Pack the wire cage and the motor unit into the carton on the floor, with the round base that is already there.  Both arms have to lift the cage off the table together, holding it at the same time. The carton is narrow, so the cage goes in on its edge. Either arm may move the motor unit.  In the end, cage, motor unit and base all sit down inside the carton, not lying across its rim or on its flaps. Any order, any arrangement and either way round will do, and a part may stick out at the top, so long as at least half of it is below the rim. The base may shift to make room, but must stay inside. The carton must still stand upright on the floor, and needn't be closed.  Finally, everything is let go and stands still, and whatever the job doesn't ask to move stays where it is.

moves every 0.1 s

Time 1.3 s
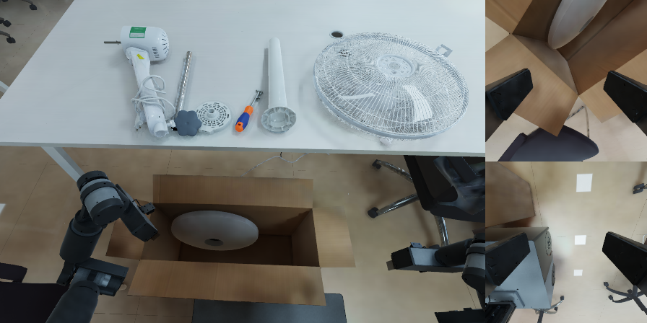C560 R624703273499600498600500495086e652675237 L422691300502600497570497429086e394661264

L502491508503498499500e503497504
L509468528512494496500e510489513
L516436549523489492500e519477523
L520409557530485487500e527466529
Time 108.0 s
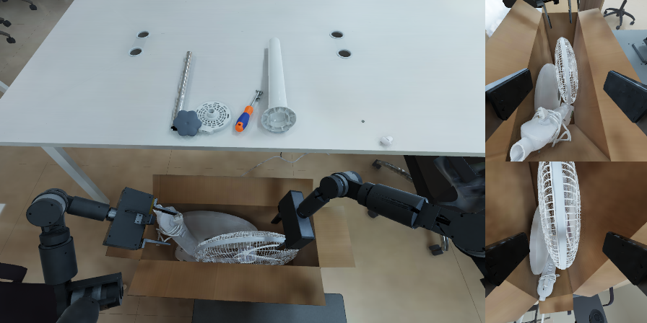C560 R527710298464591482509484402087e602606274 L444684297578562495492501400086e390674247

R504489503
R505488503
R505487503
R505487503
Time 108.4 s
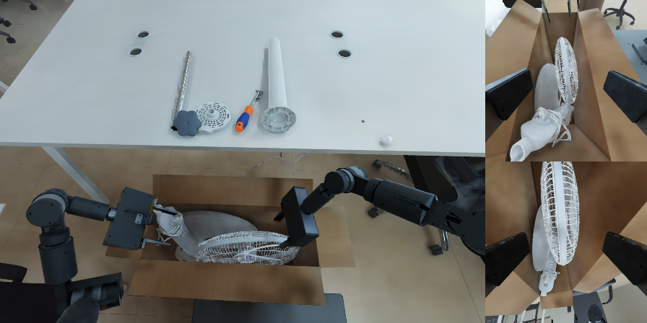C560 R529705299464592482509484402087e604603274 L444684297578562495492501400086e390674247

R505487503
R505487503
R504489503
R502494502
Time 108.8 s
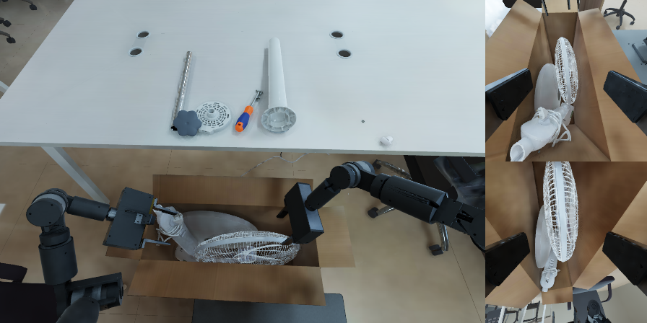C560 R531700300464592482509484402087e605600273 L444684297578562495492501400086e390674247

R501498501
hold
hold
hold
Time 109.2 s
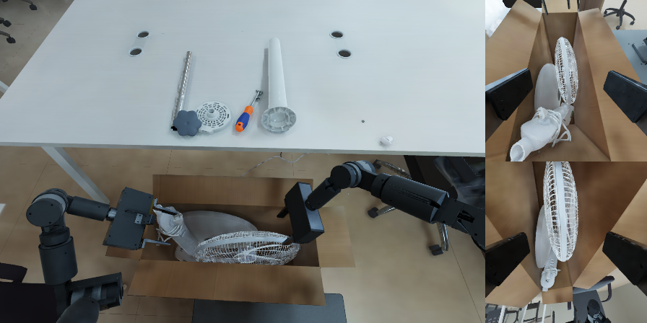C560 R531700300464592482509484402087e605600273 L444684297578562495492501400086e390674247

hold
hold
hold
hold
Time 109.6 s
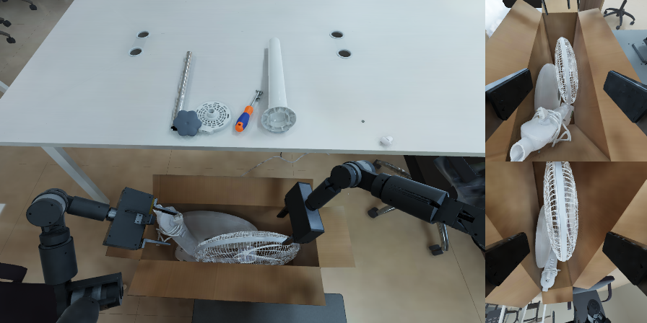C560 R531700300464592482509484402087e605600273 L444684297578562495492501400086e390674247

hold
hold
hold
hold
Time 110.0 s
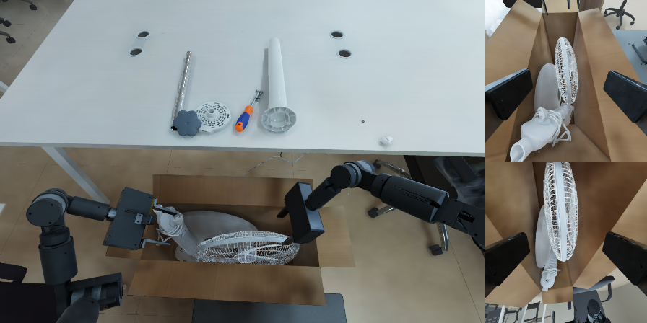C560 R531699300464592482509484402087e605600273 L444684297578562495492501400086e390674247

done
